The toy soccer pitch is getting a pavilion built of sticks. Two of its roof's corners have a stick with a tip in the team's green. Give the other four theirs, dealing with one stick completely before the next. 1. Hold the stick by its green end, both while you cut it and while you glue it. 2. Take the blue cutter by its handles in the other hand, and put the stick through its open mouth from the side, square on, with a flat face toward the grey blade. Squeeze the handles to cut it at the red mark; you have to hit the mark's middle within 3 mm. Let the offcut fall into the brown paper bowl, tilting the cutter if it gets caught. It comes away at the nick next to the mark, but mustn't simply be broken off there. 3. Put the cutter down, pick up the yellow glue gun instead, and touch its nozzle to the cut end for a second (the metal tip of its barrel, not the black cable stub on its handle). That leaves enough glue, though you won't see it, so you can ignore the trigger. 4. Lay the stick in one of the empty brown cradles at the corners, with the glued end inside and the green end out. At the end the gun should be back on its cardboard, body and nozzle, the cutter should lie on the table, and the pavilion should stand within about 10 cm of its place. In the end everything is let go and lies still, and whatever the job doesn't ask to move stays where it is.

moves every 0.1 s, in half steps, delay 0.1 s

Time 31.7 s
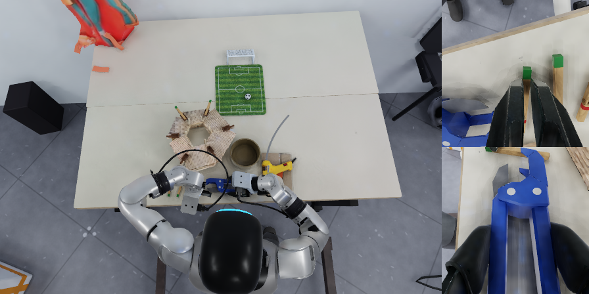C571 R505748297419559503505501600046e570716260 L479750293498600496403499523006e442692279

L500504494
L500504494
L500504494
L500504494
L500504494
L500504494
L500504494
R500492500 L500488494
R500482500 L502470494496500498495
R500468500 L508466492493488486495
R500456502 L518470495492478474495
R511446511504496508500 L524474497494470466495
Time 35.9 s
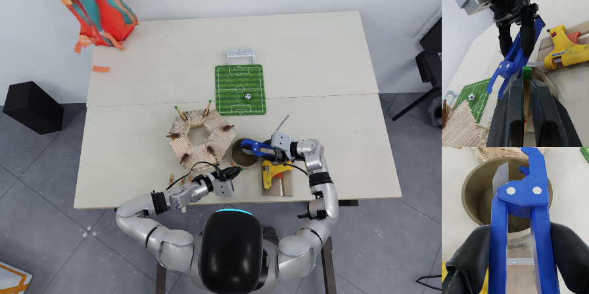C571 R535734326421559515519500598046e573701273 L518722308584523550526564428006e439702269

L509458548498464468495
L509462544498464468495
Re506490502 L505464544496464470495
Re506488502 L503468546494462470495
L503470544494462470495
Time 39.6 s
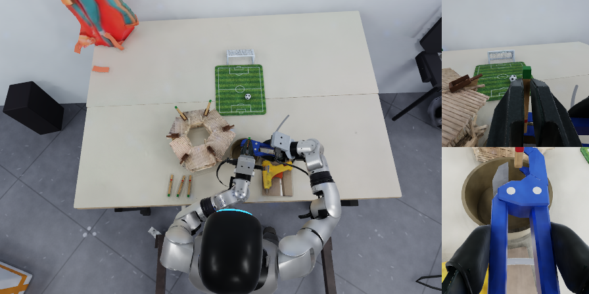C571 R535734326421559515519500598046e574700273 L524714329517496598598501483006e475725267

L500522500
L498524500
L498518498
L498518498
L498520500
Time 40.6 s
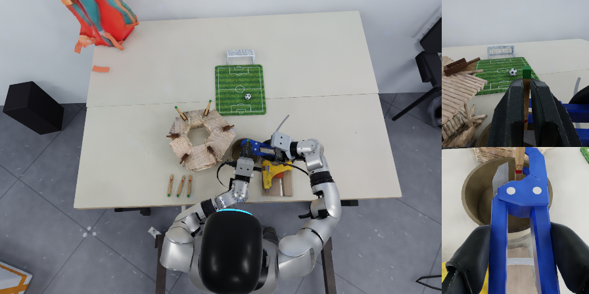C571 R535734326421559515519500598046e574700273 L524719330517496598598501483006e475726266

L500506498
L498508498
L500506500
hold
hold
hold
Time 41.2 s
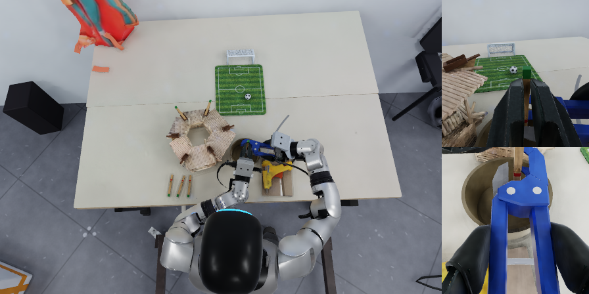C571 R535734326421559515519500598046e574700273 L524720329517497598598502483006e475726265

hold
R500500500500500500460
R500500500500500500460
R500500500500500500468
R500500498500498500473
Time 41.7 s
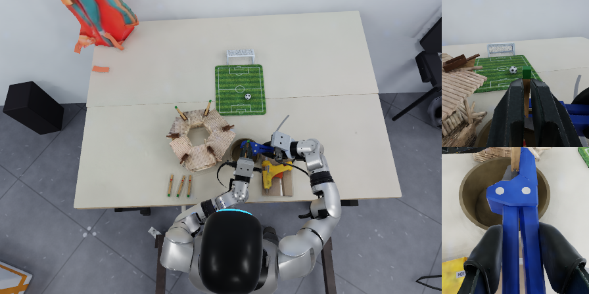C571 R535734327421559516520500598028e574700273 L524720329517497598598502483006e475726265

R500500498500498500473
R500500498500500500473
hold
hold
hold
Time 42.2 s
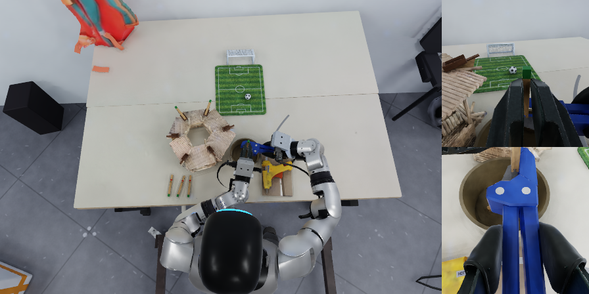C571 R536734327421559516520499598028e574700273 L524720329518497598598501483006e475726265

hold
L500482500
L500466500
L500466496506508508495
L500478496513516513495
L501494490517524521495
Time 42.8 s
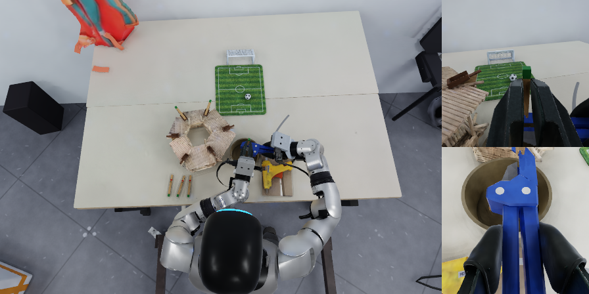C571 R535734326421559516519500598028e574700273 L523716329520494598598506481006e473725267

L505496484521528525495
L503494480525528525495
L505494476523530525495
L502494474523530525495
L500494472523530525495
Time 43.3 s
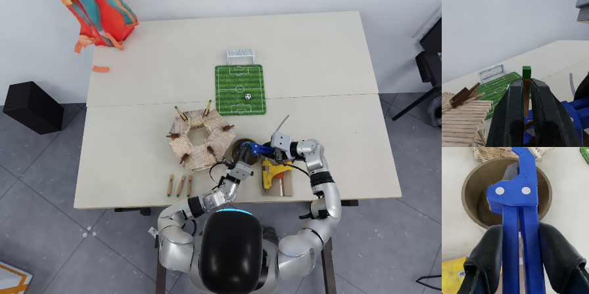C571 R535734326421559516519500598028e574700273 L523716327541486590589530464006e462723269

L498496472523530525495
L496496470523530525495
L494498470523530525495
L492496470523530525495
L490498471523530525495
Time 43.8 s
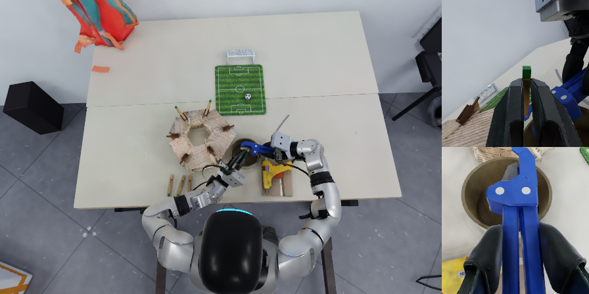C571 R535734326421559516519500598028e574700273 L522717321563483575570554454006e452717269

L488498469523530525495
L488500469521530525495
L486502471522530527495
L482502473522530527495
L480504473522528527495
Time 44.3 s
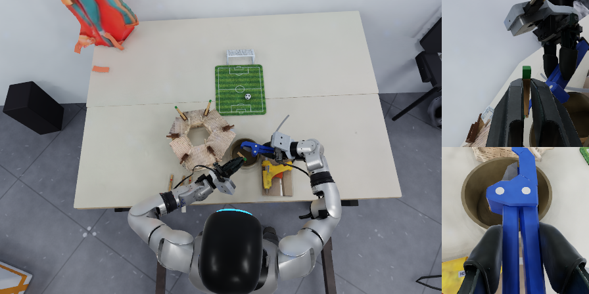C571 R535734326421559516519500598028e574700273 L520717315581486557548573451006e444710270

R493498490500496500490e508492498 L480506473522528527495
R487498479e513492489 L478506473520528527495
R476498459500490500490 L477506475520530527495
R465496450498488502490 L475506475520528527495
R460500440498486500490 L475506477520528527495
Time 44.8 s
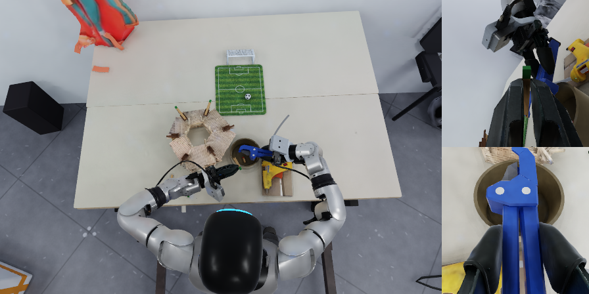C571 R533734322421559513516500599028e577699270 L515718307595498532516589458006e439702270

R454500435498486500490 L473506478520528527495
R448506433500486500490 L473506480520528527495
R444510433500488500490 L471508480518528527495
R440516441500490500490 L469508482518528527495
R439520447500492498490 L469508484518528527495
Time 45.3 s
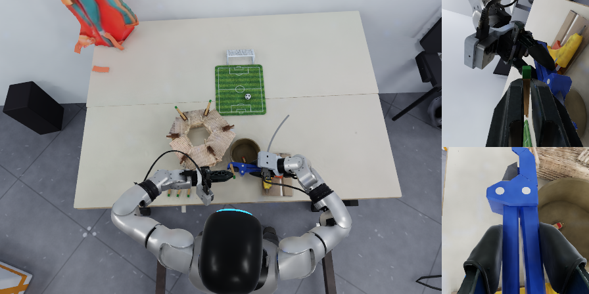C571 R523735308419559505507501600028e580701265 L511720301598516509488595472006e437695271

R433524456500494498490 L469508484518528529495
R432528460 L467506486518526529495
R436528466 L467506486518526527495e500490502
R442526471500498496490 L467506488518526527495e502492504
R467518482 L478498499513516515495
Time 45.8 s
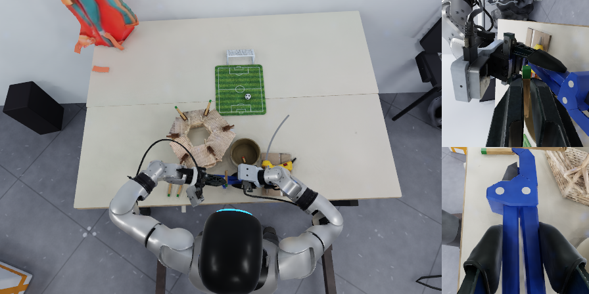C571 R508740299419559502504503600028e576706266 L505723295592538489462592492006e437691273

R475518487 L478496499513516515495
R473518490504500496490 L476498497515520519495
R477522491 L472500496519526523495
R490526495 L470502494517526525495
R496518500 L478502497509516516495
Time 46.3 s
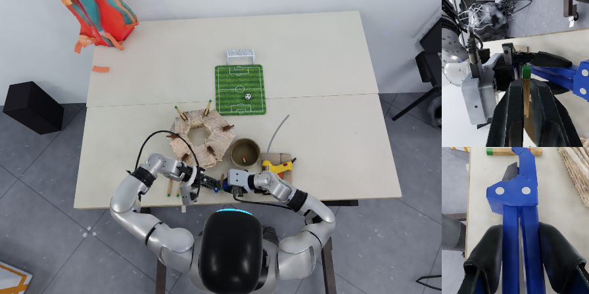C571 R502744297421561501504503600028e572709267 L500724292581554477447584512006e438689275

R496514498 L480500499509514514495
R496512496 L482502499509514514495
R496512496 L480500499511516515495
R498512496 L482500499509514516495
R498512496 L482500501509514514495
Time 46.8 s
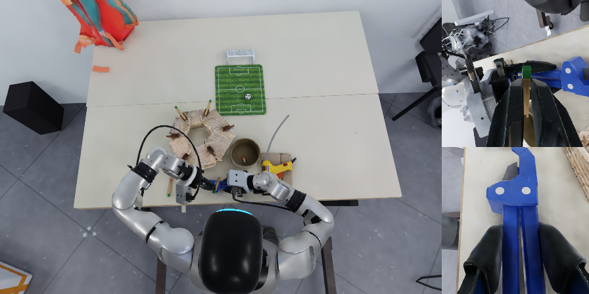C571 R502747297421561502504502600028e571710267 L496725291568567471440574528006e440687277

R498510496 L486498501505510510495
R496508496 L488498503504506508495
R496508494 L490496505504504506495
R496506494 L494496504
R496504494 L498496504e500488500
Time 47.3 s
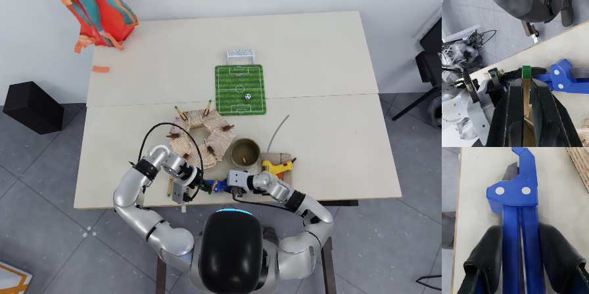C571 R502748297421561502504502600028e571710267 L493726290559574468436567538006e441686279

R496504494502498500540 L500494506e498488500
R498504494502498500540 L500494508
R498502494502498500540 L502494506
R498502496500498500521 L502492508
R498500496500498500508 L502492506
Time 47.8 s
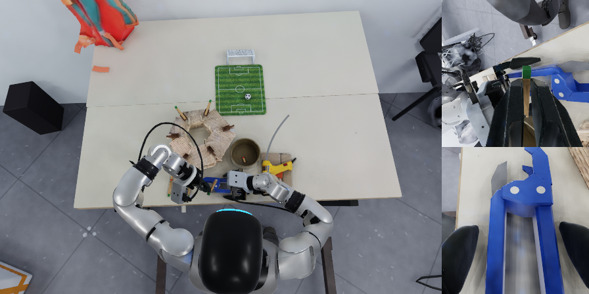C571 R502749297421561502504501600072e571711266 L492726289558575467436567538006e441684279

L504492504
L504494502
L502496502
hold
hold
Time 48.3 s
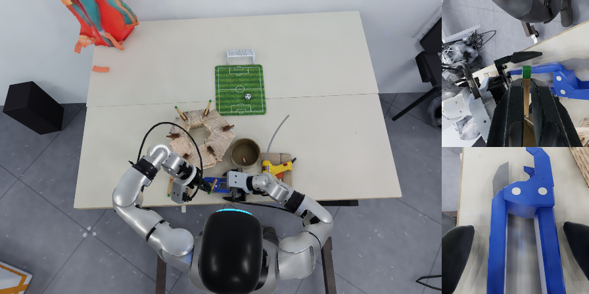C571 R502749297421561502503501600077e571711266 L493725290560574468436568537006e441684279

hold
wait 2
R500484500
R500468500
R508454506502498494475
R515446509501494490475
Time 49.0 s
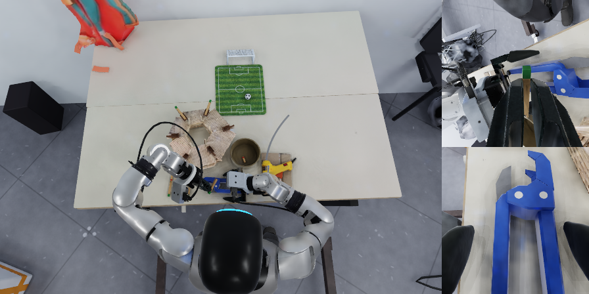C571 R502746296422562502503500600071e572709267 L493725290560573468437568537006e441684279

R539452514503490480486
R559460519503488476500
R561470520503490476500
R563476522503490478500
R572482526505492478500
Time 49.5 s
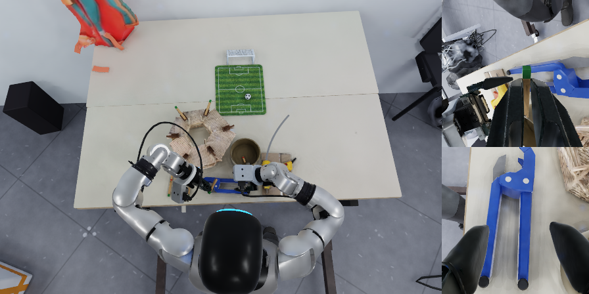C571 R511738299431573498495498600052e576700271 L493725290560573468437568537006e441684279

R580486529507492476500
R553490523505494482500
R556494525503496482500
R568496526503496480500
R584496533507496476500
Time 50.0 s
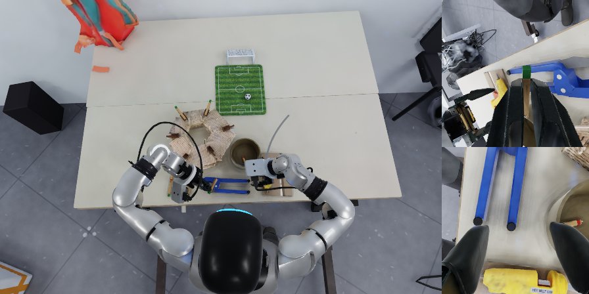C571 R526735303445583494487498599052e579692271 L493725290560573468437568537006e441684279

R558496527505496482500
R558498527505496480500
R568500528505496478500
R576500530507496476500
R560500527505498482500
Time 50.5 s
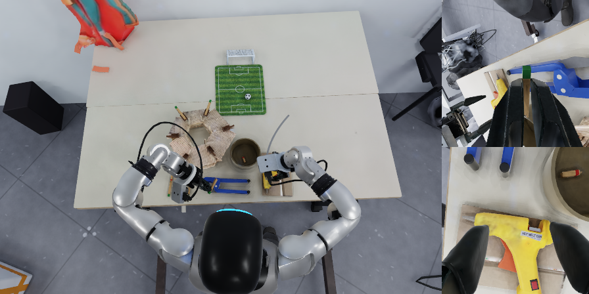C571 R540736308460591494481499598052e581688270 L493725290560573468437568537006e441684279

R549498523505498482500
R545498521505498484500
R541498520505498484500
R537496518503498486500
R531494516503500488500e498478506
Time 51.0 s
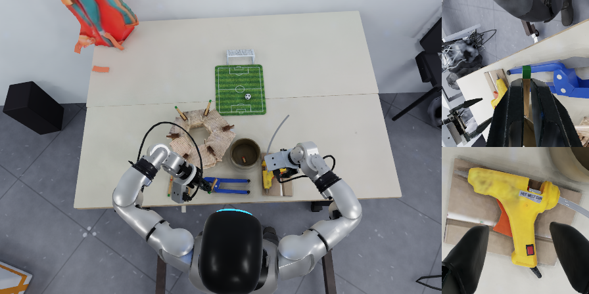C571 R549737310471595493477500597052e581686271 L493725290560573468437568537006e441684279

R525496515503500490500e498478506
R519498511502502494500
R517500509502502494500
R519496513504500492500
R521496515503498488500
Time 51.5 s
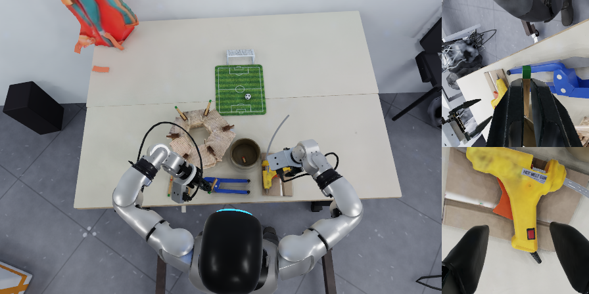C571 R554737311479597493474502597052e581684272 L493725290560573468437568537006e441684279

R517496515503500490500
R511494511504502496500
R507492510
R505492510
R507492510
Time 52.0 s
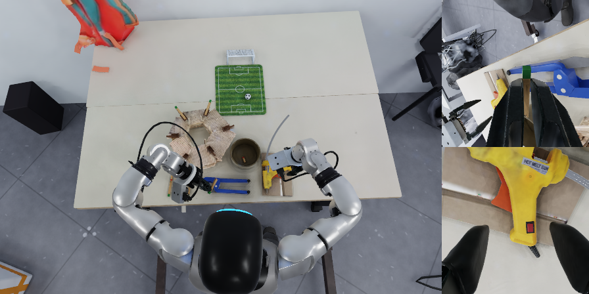C571 R555738312483598493472502596052e580683272 L493725290560573468437568537006e441684279

R507492512
R505492510
R502494508
R500496504
hold
hold
